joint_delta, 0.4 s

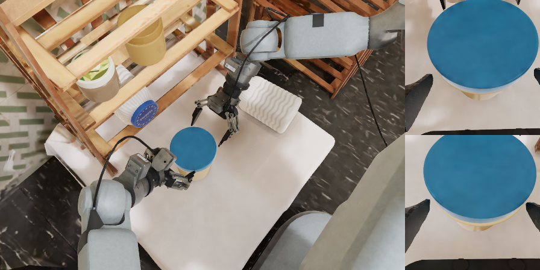R joints -25 40 -31 82 23 -5 -57, 430 -96 151, 1 71 -70, 100 -1 0, 100. L joints 24 -51 31 -83 -18 14 54, 435 4 150, 0 -71 -71, -100 1 0, 99. Camera 179 222 1057, 26 -32 -91, -77 -63 0

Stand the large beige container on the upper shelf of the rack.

R502496500502499493500501 L500503499500500498501501
